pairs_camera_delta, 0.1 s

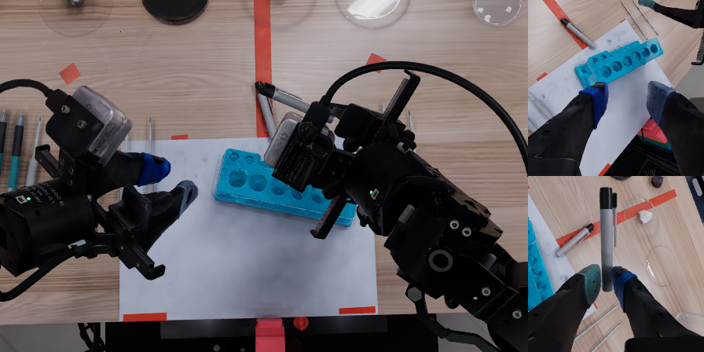R 53 -58 572, -38 -54 75, 43 -82 -37, 9. L -75 3 516, 69 -24 68, 68 54 -49, 30. Camera 698, 0 -13 -99

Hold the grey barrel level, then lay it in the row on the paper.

R: position x=-7 y=-1 z=-7 rotation rx=+4.6 ry=+0.7 rz=-9.1 grip=-9 | L: position x=+1 y=+2 z=+1 rotation rx=-0.4 ry=+0.0 rz=+0.2 grip=+1
